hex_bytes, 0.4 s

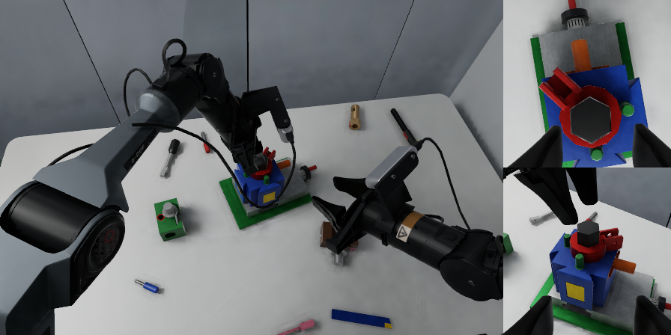R 129 502 283, -62 42 66, 73 -1 69, 47. L 7 532 390, 38 92 9, 24 0 -97, 43. Camera 710, 0 83 55, 100 0 0

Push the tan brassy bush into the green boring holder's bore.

80080080080080080085D80A7F67FB80080080093B
